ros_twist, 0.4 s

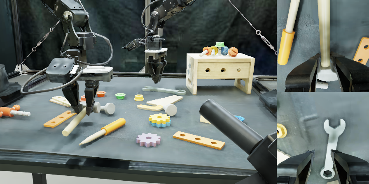R 182 -58 48, -4 3 -100, 98 -22 -4, 28. L -156 96 45, 1 0 -100, 2 100 0, 14. Camera -755 -118 270, 95 13 -27, 13 -99 0

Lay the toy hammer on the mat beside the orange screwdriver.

right_twist: {linear: {x: 0.028, y: 0.004, z: -0.003}, angular: {x: -0.07, y: -0.03, z: -0.09}}
right_gripper: {position: 0.028}
left_twist: {linear: {x: 0.002, y: -0.001, z: -0.029}, angular: {x: 0.00, y: 0.00, z: 0.00}}
left_gripper: {position: 0.000}
